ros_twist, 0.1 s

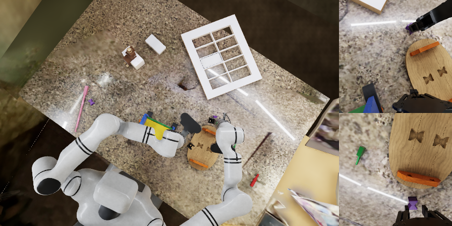R 486 -209 47, 25 9 -96, -33 95 0, 32. L 332 -139 46, 13 -23 -97, -28 -94 18, 3. Camera 292 -54 1163, 10 5 -99, 48 -88 1

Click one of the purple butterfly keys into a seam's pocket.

right_twist: {linear: {x: 0.006, y: 0.002, z: -0.025}, angular: {x: 0.00, y: 0.00, z: 0.00}}
right_gripper: {position: 0.033}
left_twist: {linear: {x: 0.000, y: 0.000, z: 0.000}, angular: {x: 0.00, y: 0.00, z: 0.00}}
left_gripper: {position: 0.004}
